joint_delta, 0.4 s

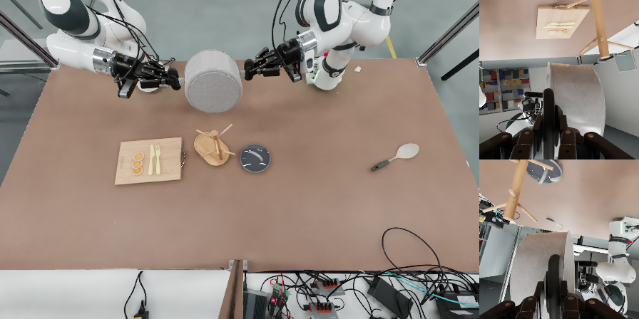R joints 13 -39 1 -161 86 115 49, 332 -223 410, 10 95 -28, -98 4 -21, 22. L joints -44 -29 -13 -153 -141 150 -29, 287 61 403, 32 -92 -21, 95 30 13, 23. Camera 828 27 939, -34 -2 -94, 0 100 -2

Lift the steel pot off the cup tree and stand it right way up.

R498476494460412419833478 L377473566443501494181477
